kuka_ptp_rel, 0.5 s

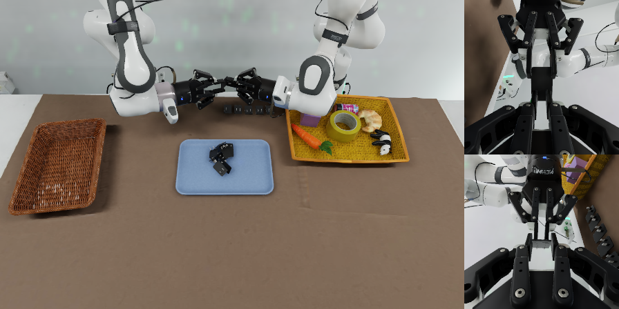R joints -10 -10 28 -155 88 90 -72, 247 -53 171, -36 93 -8, 26 1 -97, 29. L joints -23 -5 -15 -151 -95 98 69, 220 -19 165, -42 -91 -9, -22 1 98, 15. Camera 1033 -45 868, -58 3 -81, 2 100 2

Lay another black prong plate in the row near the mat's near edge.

R: PTP_REL {A1 -0.38, A2 -0.07, A3 -0.37, A4 0.01, A5 -0.68, A6 -0.40, A7 0.03}
R: GRIP(45.0)
L: PTP_REL {A1 0.49, A2 -0.94, A3 0.55, A4 -0.43, A5 0.97, A6 -0.11, A7 0.63}
L: GRIP(0.4)
